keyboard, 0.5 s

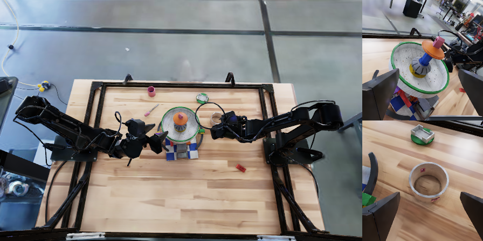R 207 962 435, -28 71 64, 92 1 39, 78. L -83 808 336, 72 35 60, 69 -45 -57, 79. Camera 1024, 1 91 42, 100 -1 0

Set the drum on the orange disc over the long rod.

R> a5 f14 w12 q3
